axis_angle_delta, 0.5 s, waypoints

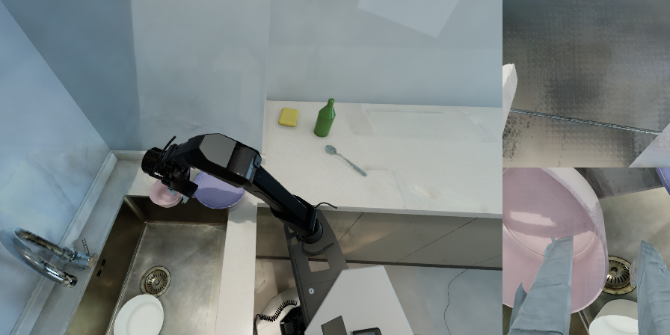R 385 -493 250, 23 -13 -96, -83 49 -26, 36. L 145 330 346, 94 0 -35, -1 -100 -3, 101. Camera 192 -59 964, -8 -59 -80, -99 13 0

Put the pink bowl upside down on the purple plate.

right position: -0.6 1.0 3.4; rotation: -0.74 -0.44 -0.52 5.2; gripper: 3.6
